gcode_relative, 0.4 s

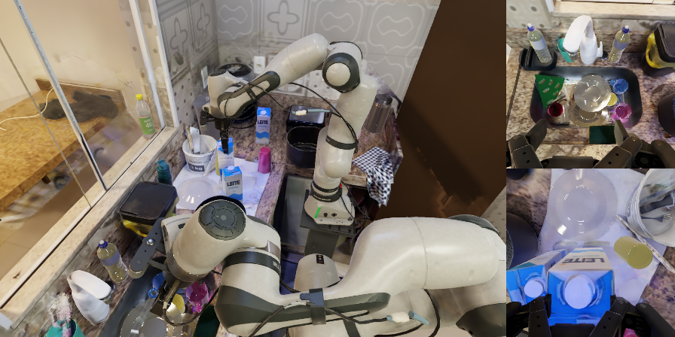R 463 -362 229, -3 2 -100, 35 -94 -3, 67. L 350 360 377, 47 -2 -88, 0 -100 2, 89. Camera 72 623 1031, 19 -72 -66, -97 -26 0

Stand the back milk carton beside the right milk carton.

T1 G91 G1 X-11.7 Y-31.0 Z48.8 A-0.3 B0.1 C0.0 S27.6
